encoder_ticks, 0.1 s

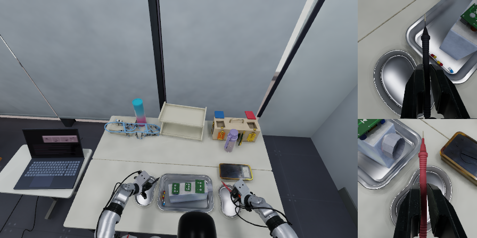R joints -50 -106 54 -21 86 25 19, 285 -199 134, 57 45 -68, 62 -78 0, 9. L joints -59 98 -58 -4 -74 28 -38, 305 216 133, 50 -51 -70, -70 -72 2, 9. Camera -75 47 1052, 68 3 -73, 5 -100 0
1474,844,2664,1814,3028,2337,2264,9,1381,3159,1393,2005,1205,2372,1621,9

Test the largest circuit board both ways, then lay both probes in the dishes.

1559,827,2745,1697,3143,2149,1980,0,1493,3207,1354,1953,1041,2220,1861,0
